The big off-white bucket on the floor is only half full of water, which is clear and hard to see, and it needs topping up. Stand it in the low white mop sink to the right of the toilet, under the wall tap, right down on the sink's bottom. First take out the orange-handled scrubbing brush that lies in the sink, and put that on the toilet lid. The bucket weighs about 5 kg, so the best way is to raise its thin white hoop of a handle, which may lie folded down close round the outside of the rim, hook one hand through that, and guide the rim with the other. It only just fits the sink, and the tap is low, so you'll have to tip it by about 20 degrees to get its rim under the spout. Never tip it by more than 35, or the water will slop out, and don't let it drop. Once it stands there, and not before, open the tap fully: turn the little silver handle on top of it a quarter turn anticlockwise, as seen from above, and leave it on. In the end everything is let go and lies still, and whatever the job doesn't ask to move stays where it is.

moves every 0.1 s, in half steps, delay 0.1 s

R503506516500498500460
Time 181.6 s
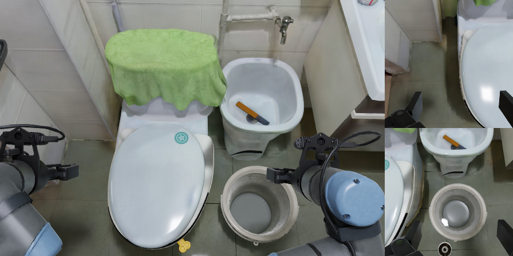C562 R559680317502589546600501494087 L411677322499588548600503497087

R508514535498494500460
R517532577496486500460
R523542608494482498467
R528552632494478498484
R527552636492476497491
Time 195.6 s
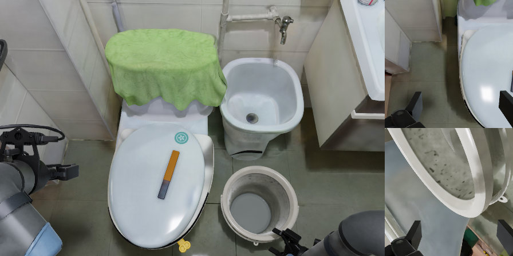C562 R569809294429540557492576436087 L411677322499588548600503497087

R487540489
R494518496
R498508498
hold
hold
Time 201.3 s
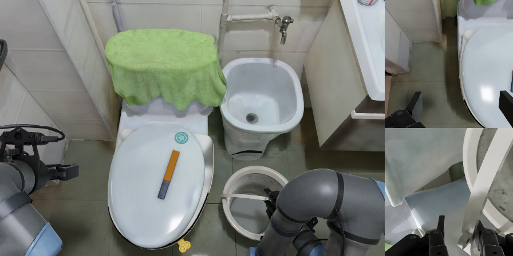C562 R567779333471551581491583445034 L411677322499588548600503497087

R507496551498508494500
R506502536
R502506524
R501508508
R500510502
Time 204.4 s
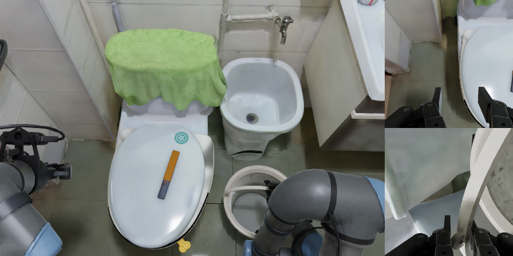C562 R568778340475553581491582444021 L411677322499588548600503497045

R498458504
R500452504
R500440504
R498434504
R497422508 L506502502502498498500
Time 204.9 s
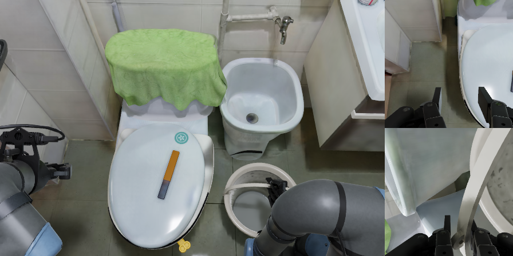C562 R568770340475553581491582444021 L411677322499588548600503497045

R497416510 L512504503502496494500
R499408512 L528508506507488488500
R497406512502498500490 L538512508509484483500
R497402512 L551516513514478477500
R497400514 L557518514516476473500
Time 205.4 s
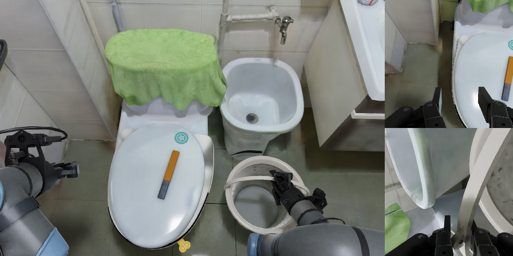C562 R568751342475554581491582443021 L417679323503585553599492507045

R499400514 L563520514516474473500
R499400514504498498490 L563520514516474473500
R499400514 L561520516516474473500
R499398516504496498490 L561520516516474471500
R497398516506498500490 L561520514516474473500
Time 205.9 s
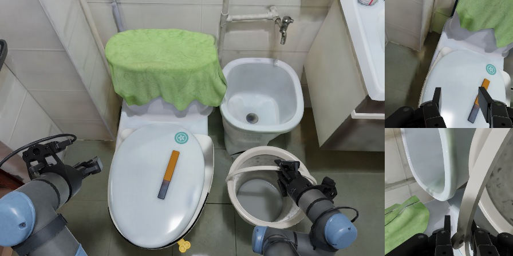C562 R568733344474554580492581443021 L430683326508577563593472523045

R497398516506498500490 L561518514516474473500
R499398516 L561518514516474473500
R499398516 L561520514516474471500
R499396516504498498490 L563520514516474471500
R499396516 L563522514516474471500
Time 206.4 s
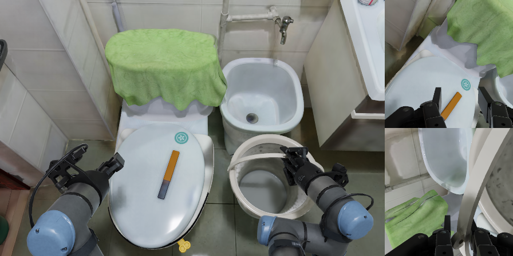C562 R568712347474554580492582443021 L446688330509565576576446537045

R499396518 L567522514514476471500
R499396516504498500490 L569524512514478471500
R499396516 L577522513514480469500
R499394516506496500490 L583524513516482469500
R499394516506498500490 L593524512516486467500
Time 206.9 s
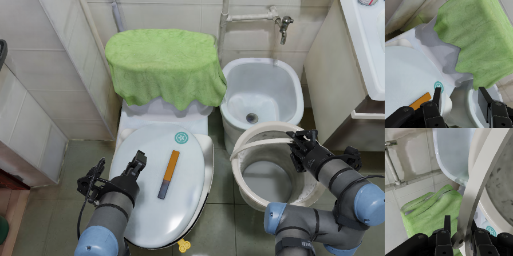C562 R568694351473554580492581442021 L460692333509554584556428541045

R499394516506498500490 L598526510514488467500
R499396518 L604524509514494467500
R499396520 L608524509514498467500
R498398528 L610522507514506469500
R500398532504498498490 L610522505512508471500
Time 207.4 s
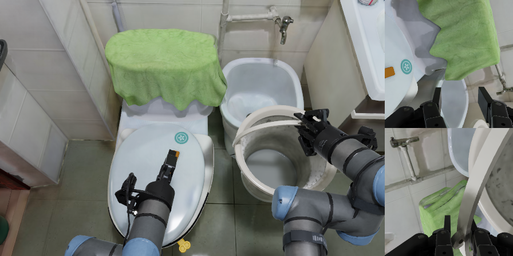C562 R568675355472553580493582443021 L484697336517540590532411533045

R499408544 L608520503512512475500
R501416552 L608518503512514475500
R500432566 L606516503512516477500
R499442574 L608516503512516475500
R499464580 L606514503513516479500
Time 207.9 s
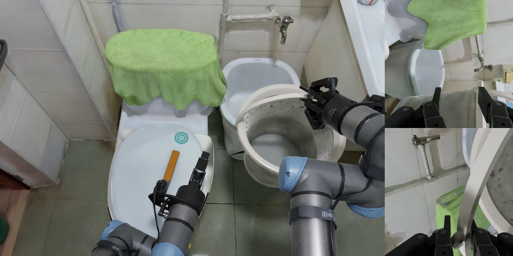C562 R569659369472554580493582443021 L511702336535524591514403521045

R501476582 L602512503513516479500
R501488580 L598510504513516485500
R501488576 L596508504511516485500
R498488566 L594506506513516491500
R498488560 L590504506515516491500
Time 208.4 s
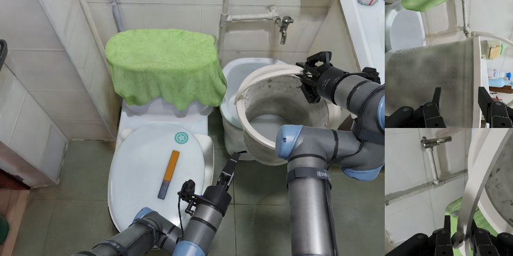C562 R570660387472554579493581442021 L534704337548510587502401510045

R499486552506498500490 L588502508514516495500
R499486548506498500490 L586500508514516497500
R499484540 L583498513514516499500
R498482536 L579500519512514499500
R498480530 L564500530508510499500
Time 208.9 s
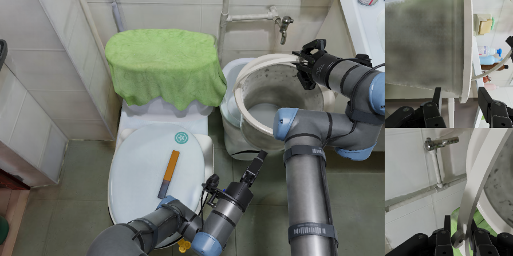C562 R570662398471554579493581442021 L553704340559499581500400498045

R496478528 L552500535504506498500
R499478520 L536500536
R497478518 L528500534
R497478512 L517500523
R497476510 L511500515
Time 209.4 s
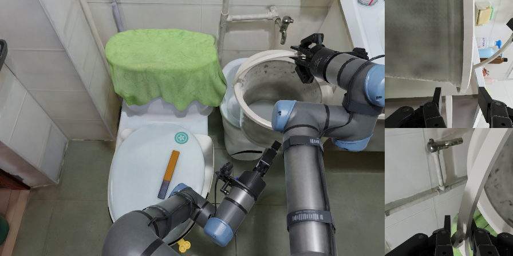C562 R570663403471554579493581442021 L562704347561497579499400496045

R498474504 L506500506
R498476502 L502500504
R498474500
R498476500
R496474498
R496476498
R496476498
R498476498
R498476498
R498476498
R496476498
R496476498
R498476498
R498478498 L502500502
R498482496 L504502504
R496486496 L507502508
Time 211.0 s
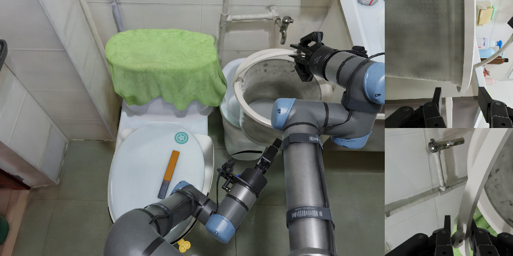C562 R570663403471554579494582443021 L562704348561497579499400497045

R496490494 L511502515
R496488494 L515500521
R496486494 L517502523
R498484494 L517500523
R498482494 L515502521
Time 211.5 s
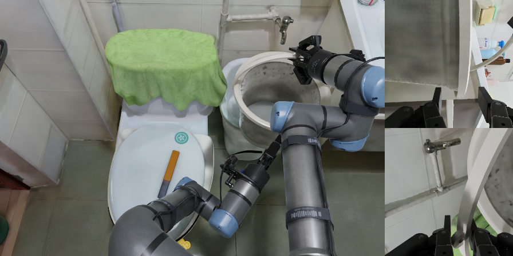C562 R570666403471554579493581442021 L565704352561497579499400497045

R497484492 L513500517
R497486492 L511500515
R497484492 L509498513
R496488494 L507498510
R496490494 L507498510
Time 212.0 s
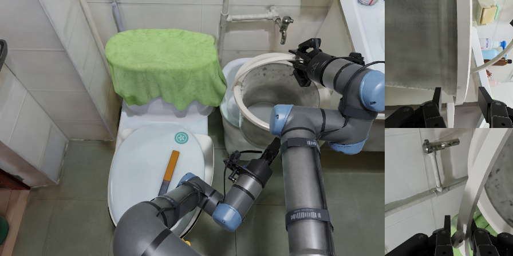C562 R570667402471553580494582443021 L567705356561497579499400497045

R496494494 L509498511
R496494496 L509498511
R496494496 L507498510
R496494498 L506498506
R496494498 L504498506
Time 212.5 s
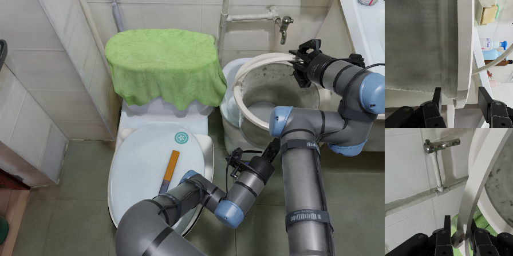C562 R570667402471552580494583444021 L569704358561497579499400497045

R496494498 L502500502
R496494498
R496494498
R496494498
R496494498
R498494498
R498494498
R498494498
R498494498
R498494498
R498494498
R498494498
R498494498
R498494498 L502498502500500500460
R498494498 L502498504500500500460
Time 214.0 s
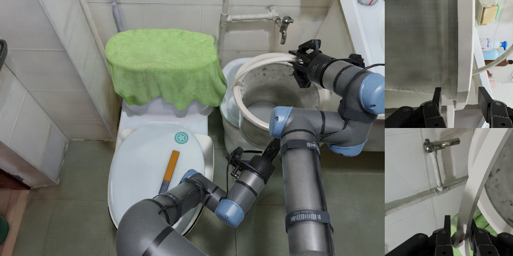C562 R570667402471552580494583444021 L569704358561497579499400497045

R498494498 L500498504500500500460
R498494498 L500500502500500500473
R498494500 L500500500500500500481
R498494500 L500500500500500500481
R498494500 L498500500500500500481
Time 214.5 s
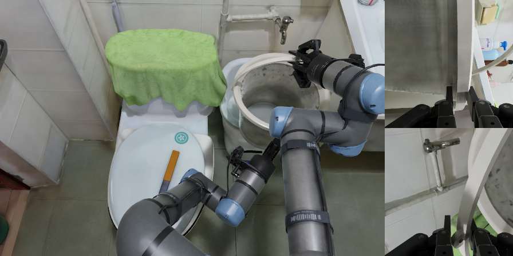C562 R570667402471552580494583444021 L569704359561497579499400497019

R498494500
R498494500
R498494500
R498494500
R498494500
R498494500
R500494500
R500494500
R500494498
R500494498
R500494500 L502498502
R502492502 L502496504498500502490
R502492506 L501492508494500502490
R503492510 L503488512492500501490
R503492514 L503486514492500499490
R505490516 L503482516492500499490
R505490516 L503480516490500499490
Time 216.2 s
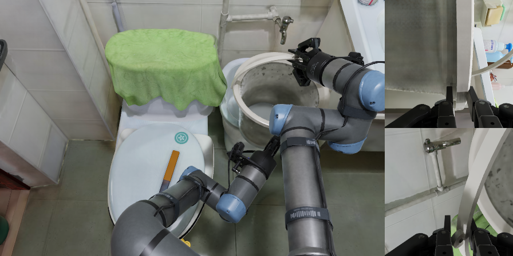C562 R570667404471553580494582444020 L570703361561502579501400503019

R505488516 L503478518490500501490
R505488516 L503478518490500501490
R503486516 L503478518490500501490
R503486516 L503478518490500499490
R503486516 L503476518490500499490
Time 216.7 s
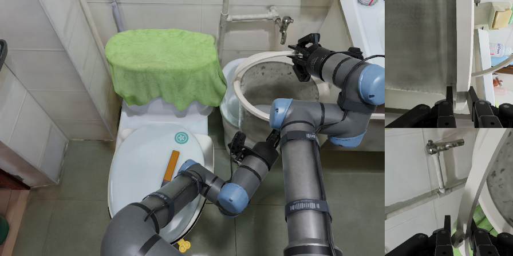C562 R570667407471553580494582443020 L570699365561510579502401511019

R501486516 L501478520492500499490
R501486516 L501476520492500501490
R501488518 L501478520492500501490
R503488518 L503476520490500499490
R503490518 L503478520490500499490
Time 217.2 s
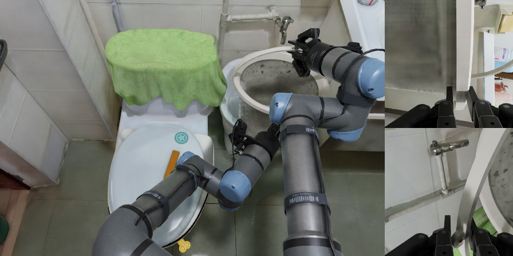C562 R571666411471553580494582444020 L570696370560518578503402520019

R503490516 L503476520490500499490
R501492516 L501478520492500501490
R501492516 L501476520492500499490
R501492518 L503478522492500499490
R503492520 L503478522492500499490
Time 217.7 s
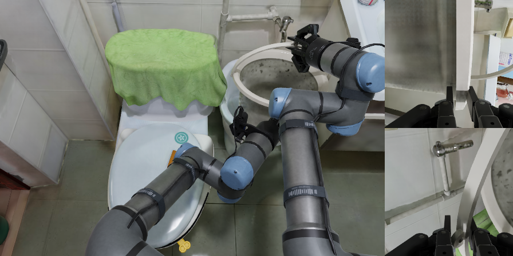C562 R571666415471552580494582444020 L571693374560525576504404528019

R503494520 L503480522494500500490
R503494520 L501482522496500500490
R503496518 L503484520496500498490
R503498516 L503486520
R501498512 L501490516
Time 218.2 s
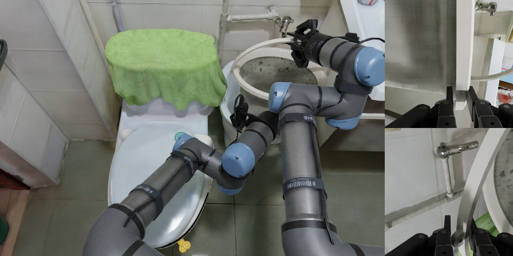C562 R571666419471552580494583444020 L571691379560529575504406533019

R501498510 L501490512
R502496506 L502490506
R502496504 L502490504
R502494502 L502490500
R502494502 L502490500
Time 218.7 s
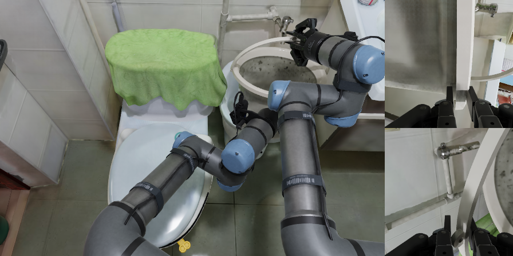C562 R571667420471552580494583444020 L571691381560529575504406534019

R502494500 L502490500
R502494500 L502490500
R502494500 L502490500
R502494500 L500490500
R502494500 L500492500
R502494500 L500494500
R502494500 L500496500
R502494500 L500496500
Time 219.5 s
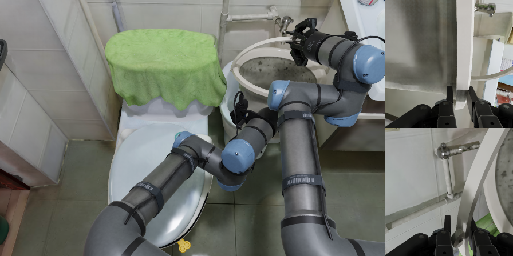C562 R571667420471552580494583444020 L571690381560528575504406533018

R502494500 L500496500
R502494500 L500496500
R502494500 L500496500
R502494500 L500496498
R502494500
R502494500
R502494500
R502494500
R502496504 L500498502
R502496506 L502500506
R503498512 L501504512
R503500514 L501508516
R503504520 L501512520
R501504522 L501512522
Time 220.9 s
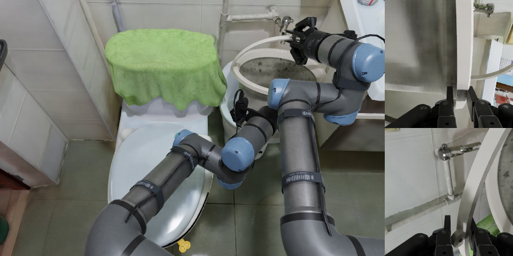C562 R571667422471552580494583444021 L571690382560528575503405532018

R500504524 L500514526
R502504524 L500514524
R502504524 L500514524
R502504524 L500514524
R502502524 L500514526
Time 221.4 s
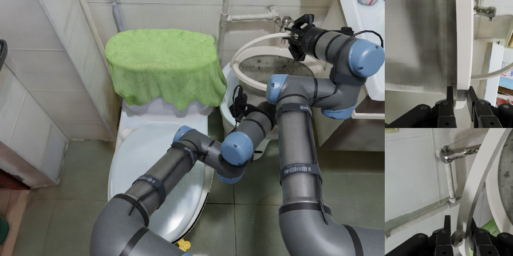C562 R571669427471552580494583444021 L571692387560528575503405532018

R502502524 L502514526
R503504522 L500516524
R501504522 L500518524
R501506522 L501520522502500502490
R502504524 L500520524
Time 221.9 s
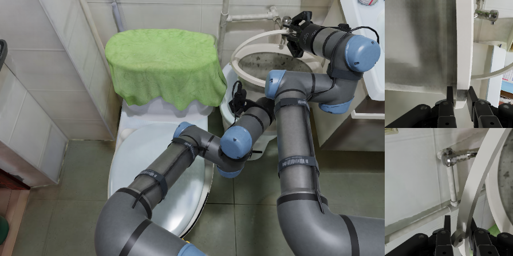C562 R572671432471552580494583444021 L572694392560527575503405532018

R502504524 L501522522504500500490
R500502524 L501520522
R501500522 L501520522504500500490
R503500522 L501518522504500500490
R503500522 L501520520508500501490
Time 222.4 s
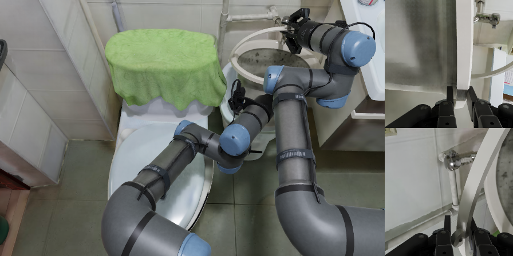C562 R572673437471552580494583444021 L572697397560525576503404529018

R503500522 L501522518508500499490
R501498520 L499524518508500499490
R501498518 L499524518508500499490
R501496518 L499526516510500501490
R501496516 L499528514512498501490
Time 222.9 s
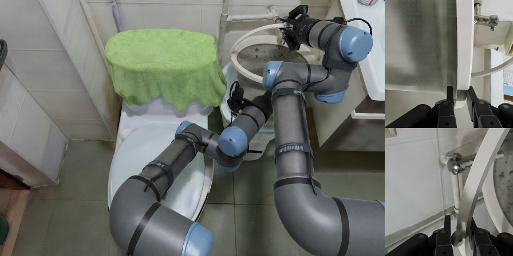C562 R572674442471552580494582444021 L572701401561519577502402522018

R501496516 L499530512512498499490
R501496514 L499532512512500499490
R503494514 L501534512512500499490
R501494512 L499534510512500501490
R501494510 L499536510512500499490
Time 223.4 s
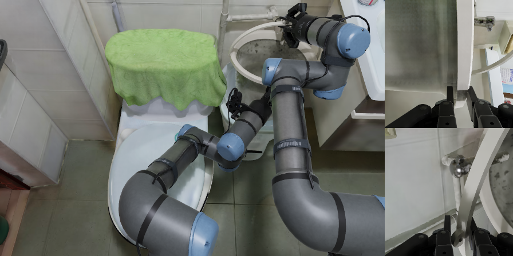C562 R572675446471553580494582444021 L572706403561508579501400510018

R501494508 L499538508512500499490
R502492506 L499536508510500499490
R502492504 L498536506508498501490
R502490502 L498530504506500500490
R502488502 L498528506504500500490
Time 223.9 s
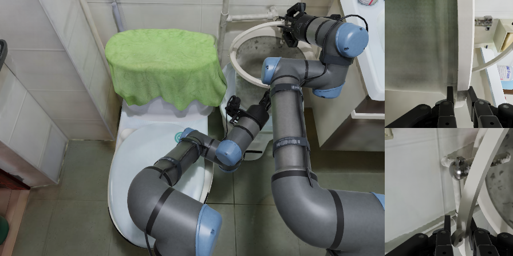C562 R572676447471553580494582443021 L572710404561500579500400501018

R502486502 L500522504
R502486502 L500518504
R500486500 L500516504
R500486500 L500516504
R500486500 L500516504
R500486500 L500516502
R500486500 L500516502
R500486498 L500514502
R502486498 L500514502
R502484498 L500514502
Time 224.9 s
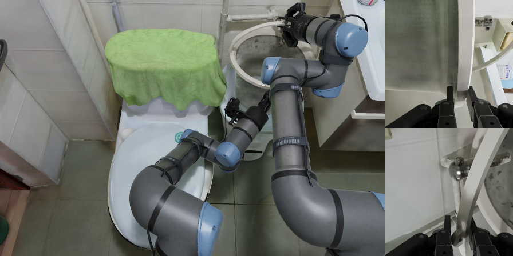C562 R572677447471553580494582443021 L572711404561498579499400498018

R502482500 L500512502
R502482500 L500508502
R502482500 L500504500
R500482498
R500482498
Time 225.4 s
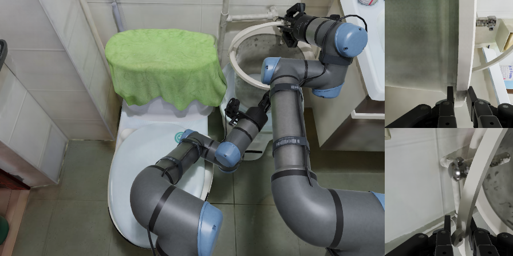C562 R572677447471553580494582443020 L572713404561499579500400500017

R502482498
R502482498 L500500500500500500523
R502482498 L500500500500500500523
R500482498 L500500500500500500523
R500482498 L500500500500500500514
